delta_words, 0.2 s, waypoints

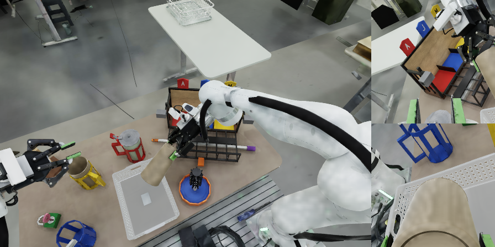R -69 722 389, -69 44 -57, -40 43 81, 70. L -314 507 285, 70 28 66, 50 46 -73, 30. Camera 943, 0 80 60, 100 0 0

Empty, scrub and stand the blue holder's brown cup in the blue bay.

R left 15 up 13 near 15 tipaway 7 cw 1 tipright 7 close 40 L right 0 tipaway 0 open 1
